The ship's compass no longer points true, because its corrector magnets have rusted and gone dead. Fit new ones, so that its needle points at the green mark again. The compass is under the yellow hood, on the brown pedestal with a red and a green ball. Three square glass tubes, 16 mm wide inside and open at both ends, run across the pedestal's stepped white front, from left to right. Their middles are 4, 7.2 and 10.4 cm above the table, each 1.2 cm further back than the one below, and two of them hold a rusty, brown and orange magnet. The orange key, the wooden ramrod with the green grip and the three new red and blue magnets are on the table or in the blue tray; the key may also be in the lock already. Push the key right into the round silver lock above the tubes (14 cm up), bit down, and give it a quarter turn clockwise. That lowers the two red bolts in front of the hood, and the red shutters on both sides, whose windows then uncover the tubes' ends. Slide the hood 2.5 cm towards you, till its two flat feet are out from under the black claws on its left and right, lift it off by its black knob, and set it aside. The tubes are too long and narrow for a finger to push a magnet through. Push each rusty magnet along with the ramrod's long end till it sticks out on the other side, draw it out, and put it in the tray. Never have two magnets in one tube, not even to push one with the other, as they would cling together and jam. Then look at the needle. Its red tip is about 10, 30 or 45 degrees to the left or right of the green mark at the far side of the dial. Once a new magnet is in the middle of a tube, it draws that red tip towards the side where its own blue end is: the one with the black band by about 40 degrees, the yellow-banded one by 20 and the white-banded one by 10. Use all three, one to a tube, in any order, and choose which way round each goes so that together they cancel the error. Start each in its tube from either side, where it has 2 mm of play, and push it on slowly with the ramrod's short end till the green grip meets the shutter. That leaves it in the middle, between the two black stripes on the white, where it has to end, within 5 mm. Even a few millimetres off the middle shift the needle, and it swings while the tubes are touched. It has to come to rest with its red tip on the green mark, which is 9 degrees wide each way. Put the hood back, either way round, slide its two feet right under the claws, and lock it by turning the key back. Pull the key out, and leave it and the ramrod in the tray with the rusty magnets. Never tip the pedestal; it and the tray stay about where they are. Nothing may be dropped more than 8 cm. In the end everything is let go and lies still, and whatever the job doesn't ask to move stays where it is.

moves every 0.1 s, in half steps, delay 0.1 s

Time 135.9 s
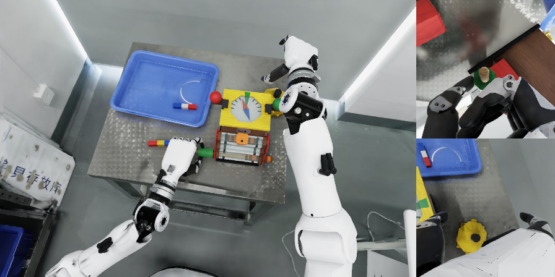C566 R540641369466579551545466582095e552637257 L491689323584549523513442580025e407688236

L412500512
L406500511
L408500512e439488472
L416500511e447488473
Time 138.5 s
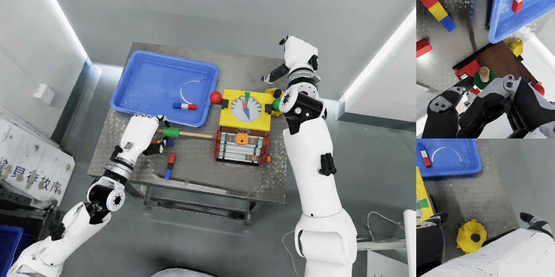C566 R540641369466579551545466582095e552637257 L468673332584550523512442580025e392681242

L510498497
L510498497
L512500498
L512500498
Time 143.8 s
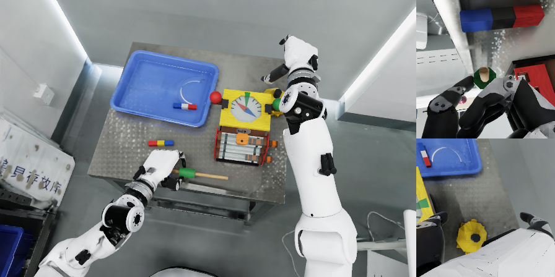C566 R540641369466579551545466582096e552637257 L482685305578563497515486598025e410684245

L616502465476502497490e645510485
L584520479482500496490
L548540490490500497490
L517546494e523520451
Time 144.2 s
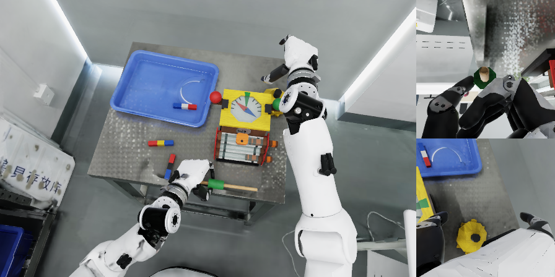C566 R540641369466579551545466582096e552637257 L501690299579560488515499599025e431687242

L505538495e521520448
L501522494498500498521
L501510496498500500521
L500502498498500500517
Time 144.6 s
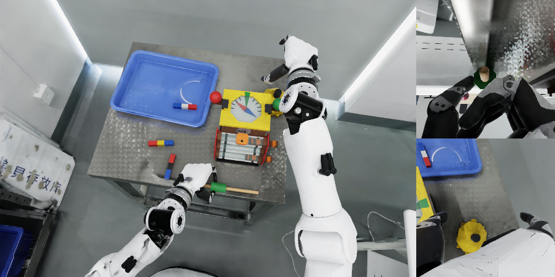C566 R540641369466579551545466582096e552637257 L502695298579560487516500599032e434689236

L500500500500500500505
hold
hold
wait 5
R497502465496494499480 L500466500
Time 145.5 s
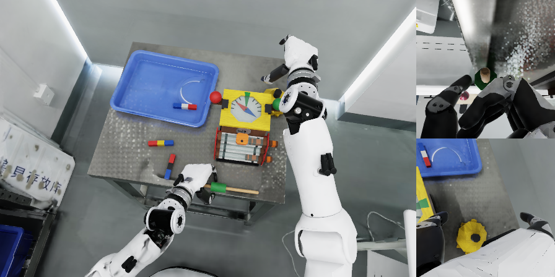C566 R540641369466579551545466582096e553637256 L502695298579560487516501599034e434689237

R493504430490490499480 L500432500
R516500397480482497460 L499432506504508488500
R535494380470476496468 L493454507507514481500e482502502
R545508375475478495478 L481472509507514481500e465510491
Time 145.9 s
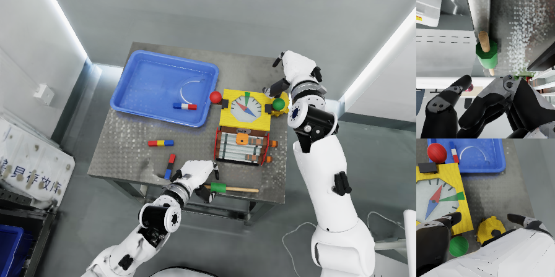C566 R539642350459585533532479592045e564640249 L501684298581555483522498598034e433687240

R541528378480482495494 L481478504503516478500
R532564383478484497494 L479482507503516478500
R529582391478486497500 L477488507505516476500
R520596430480486497500 L477490505505516476500e448508485
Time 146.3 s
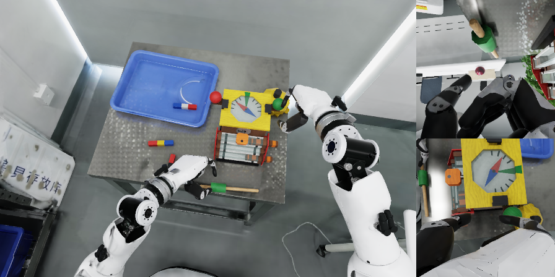C566 R543648330458589518521490597036e577642239 L499680298586544474533491594034e427689238

R513602465482488498500e504546468 L477492505503516476500e447506489
R496586487488494498500e490542486 L477492509505518478500
R480568495494498499500 L477494509503518478500
R482538500 L477492509503516476500
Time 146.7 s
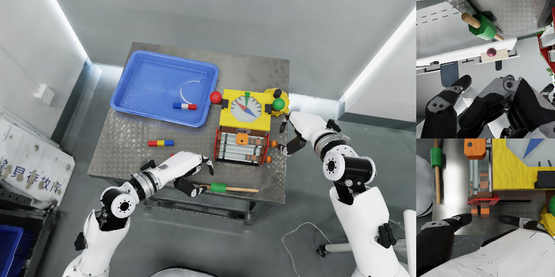C566 R544666323459591507514499599035e579649233 L496676298588528461545480587034e418690235

R492514501 L479492507503516476500
L475490507504524470500e466496499
L470484510505530462500e466492512
L470490514504522468500
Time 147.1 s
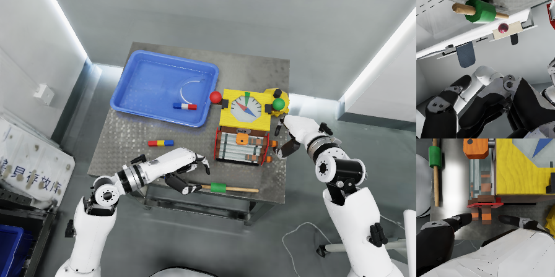C566 R543668323458591506514500599035e578651232 L493673298584513447553467578034e414690234

L480490513503516476500
L489494507502508488500
L495498507
hold
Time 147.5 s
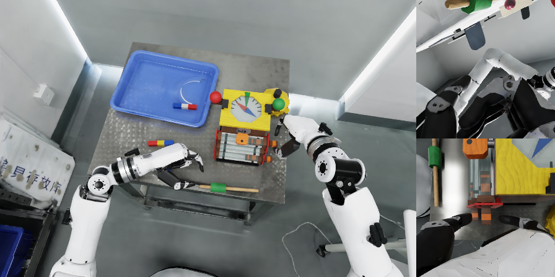C566 R543668323458591506514500599035e578651232 L489672299579502439556458572034e412689236

hold
R498514500
R496528499500498500500
R494534497
R496532497
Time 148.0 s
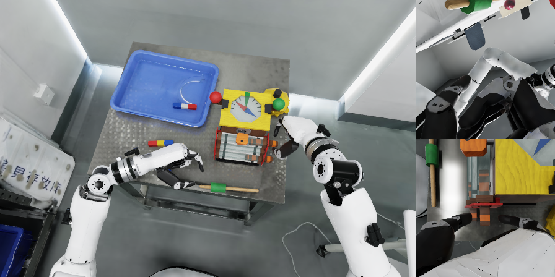C566 R543671323459591506513499599035e578653232 L489672300580502439556458572034e412689236

R496520497
R498510498
R498502498500500500468
R500502498500500500468
